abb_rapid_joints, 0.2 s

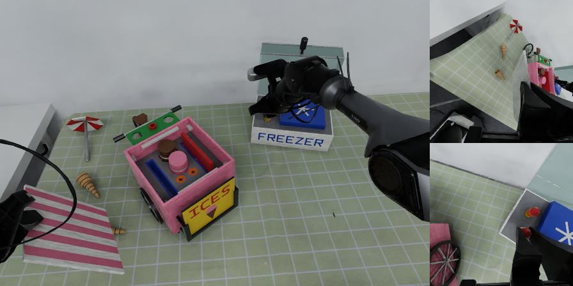R joints 20 134 -118 -2 46 -1, 561 -113 102, 48 18 -86, 36 -93 0, 19. L joints 15 38 -34 -17 49 -29, 206 305 225, 69 -3 -72, 51 -68 53, 5. Camera 17 9 606, 66 3 -75, 0 -100 -5
T_ROB_R: MoveAbsJ [19.7,134.2,-118.4,-1.8,46.5,-1.3], vmax, fine, tool0;
T_ROB_R: g_MoveTo 18.7;
T_ROB_L: MoveAbsJ [15.4,37.8,-34.2,-16.5,48.6,-28.6], vmax, fine, tool0;
T_ROB_L: g_MoveTo 4.9;

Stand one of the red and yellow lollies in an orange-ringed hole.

T_ROB_R: MoveAbsJ [22.2,128.7,-119.2,-3.2,52.7,1.2], vmax, fine, tool0;
T_ROB_R: g_MoveTo 15.2;
T_ROB_L: g_MoveTo 0.0;
